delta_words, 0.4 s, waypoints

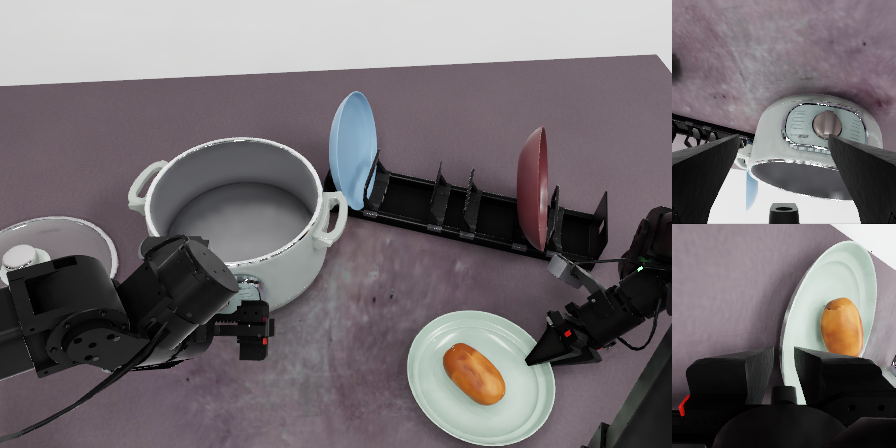R 284 728 384, -66 73 -17, -71 -68 -18, 19. L -124 592 350, 23 82 52, -97 19 13, 77. Camera 753, 1 76 65, 100 -1 0

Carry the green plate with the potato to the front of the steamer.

R down 1 tipaway 0 close 19 L left 106 up 20 away 5 tipaway 15 cw 9 tipleft 6 open 1
